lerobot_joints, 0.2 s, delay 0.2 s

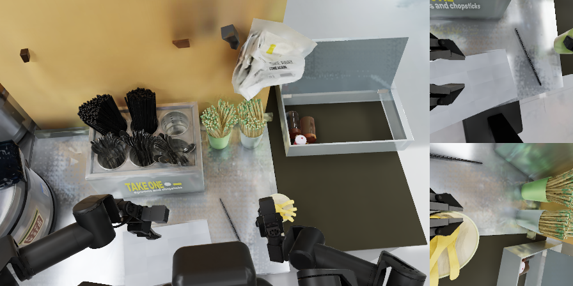R joints -5 -60 52 -129 -65 18 -59, 349 -197 100, 74 0 -68, 11 -99 13, 11. L joints -54 74 -78 -134 17 39 -50, 294 174 158, -7 -41 -91, -99 16 0, 41. Camera -28 -10 1388, 45 -2 -89, -7 -100 -1
{"right_j1.pos": -4.6, "right_j2.pos": -59.6, "right_j3.pos": 51.6, "right_j4.pos": -128.8, "right_j5.pos": -65.1, "right_j6.pos": 17.8, "right_j7.pos": -58.6, "right_grip.pos": 11, "left_j1.pos": -54.4, "left_j2.pos": 73.8, "left_j3.pos": -78.3, "left_j4.pos": -133.9, "left_j5.pos": 17.2, "left_j6.pos": 39.2, "left_j7.pos": -50.4, "left_grip.pos": 38}

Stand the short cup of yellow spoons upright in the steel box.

{"right_j1.pos": -5.5, "right_j2.pos": -61.2, "right_j3.pos": 50.2, "right_j4.pos": -131.8, "right_j5.pos": -67.3, "right_j6.pos": 19.0, "right_j7.pos": -60.2, "right_grip.pos": 0, "left_j1.pos": -54.4, "left_j2.pos": 73.8, "left_j3.pos": -78.3, "left_j4.pos": -133.9, "left_j5.pos": 17.2, "left_j6.pos": 39.2, "left_j7.pos": -50.4, "left_grip.pos": 38}
